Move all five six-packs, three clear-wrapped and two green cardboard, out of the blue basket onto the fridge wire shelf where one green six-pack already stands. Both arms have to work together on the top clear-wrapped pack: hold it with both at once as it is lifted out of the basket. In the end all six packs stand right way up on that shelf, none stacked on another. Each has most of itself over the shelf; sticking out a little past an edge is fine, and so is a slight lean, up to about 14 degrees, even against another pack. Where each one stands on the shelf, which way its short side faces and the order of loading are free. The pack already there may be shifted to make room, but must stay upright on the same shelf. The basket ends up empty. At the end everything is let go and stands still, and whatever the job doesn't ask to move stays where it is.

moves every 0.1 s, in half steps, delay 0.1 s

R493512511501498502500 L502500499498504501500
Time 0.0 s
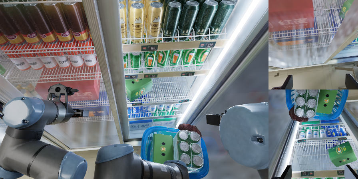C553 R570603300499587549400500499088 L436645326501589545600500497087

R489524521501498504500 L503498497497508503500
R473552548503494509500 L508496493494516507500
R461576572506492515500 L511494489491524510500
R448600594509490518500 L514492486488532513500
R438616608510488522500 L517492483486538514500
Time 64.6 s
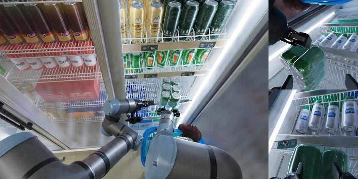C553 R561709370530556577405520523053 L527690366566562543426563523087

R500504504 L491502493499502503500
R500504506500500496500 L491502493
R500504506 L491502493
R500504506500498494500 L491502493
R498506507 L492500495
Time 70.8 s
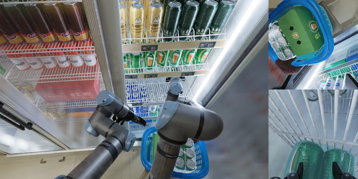C553 R584709441525556579404526512053 L511694334551586500427544552087

L506498498
L504498500
hold
hold
hold
hold
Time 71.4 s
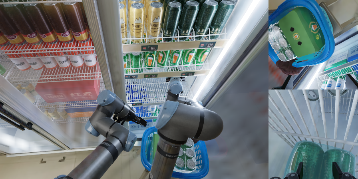C553 R584709441525556579404526512053 L511694334551586499427543553087

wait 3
R501502491 L499502498
R501502485 L500502496498502501500
R500502470 L503502490497506503500
R495498459 L505502485497508503500
R493496441 L508500482495512504500
R490494427499500503500 L511500477495514504500
R483492402494500507500 L515502471494518507500
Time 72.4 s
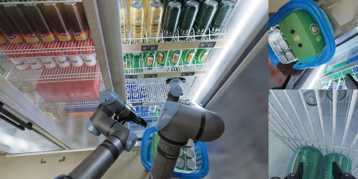C553 R584710436525556579404526512053 L512694332549587497428543555087

R477492381492498512500 L516502464492522507500
R470490355485498516500 L521504458490524508500
R465490338481496522500 L526504454488526509500
R461492327474494527500 L529504451489528511500
R456492320471494530500 L532504450489528511500
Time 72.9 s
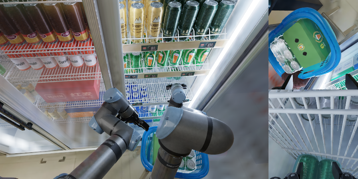C553 R580709418520562576403520510053 L515694327545588488433543560087

R453494317468494533535 L534504449489528511500
R451496316466494534535 L536504448489528511500
R448500314463494537535 L538506447489528511500
R448502314463494537535 L540508447489528511500
R446504315461492538526 L542510446490528508500
